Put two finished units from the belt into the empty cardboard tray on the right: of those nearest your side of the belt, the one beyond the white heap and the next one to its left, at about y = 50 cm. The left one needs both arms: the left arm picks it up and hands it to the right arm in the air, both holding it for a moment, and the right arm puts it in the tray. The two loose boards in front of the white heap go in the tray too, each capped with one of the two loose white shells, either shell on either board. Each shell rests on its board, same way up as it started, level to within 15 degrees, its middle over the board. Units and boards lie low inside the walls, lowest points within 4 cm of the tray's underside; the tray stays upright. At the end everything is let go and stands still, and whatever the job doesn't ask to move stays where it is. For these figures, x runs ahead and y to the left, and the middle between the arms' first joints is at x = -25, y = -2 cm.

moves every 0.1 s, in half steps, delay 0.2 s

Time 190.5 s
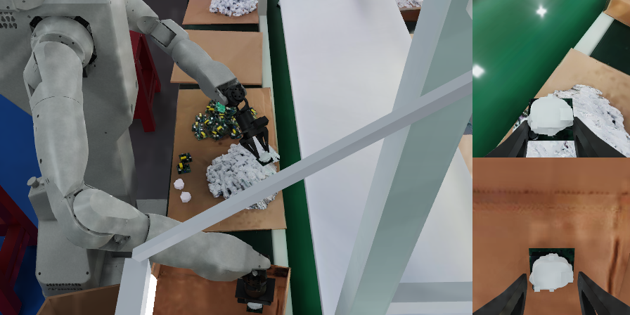C546 R515840431503599512599499486050e422728417 L525812548545562435418499443039e434781669

L500498496
L500498496
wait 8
R500470500 L496500482500508500500
R500440500 L494500464500514500500
R500448500 L498496470500510500500
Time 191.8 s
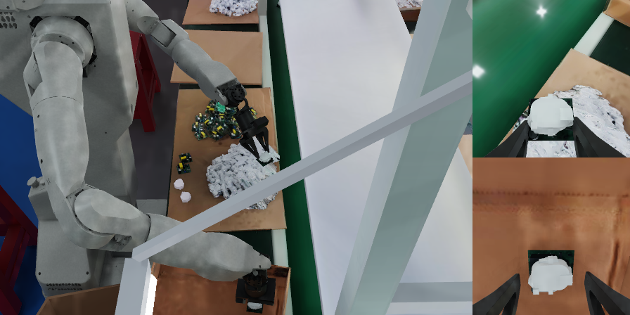C546 R515840432502599513599500487057e422728417 L525812547544562435418500443039e435781669

R510436494502502496500 L502488470498510498500
R502430502504502498500 L498494464500512498500
R498422512506500498500 L496498458500514498500
R504442506 L494494466498512500500e530486488
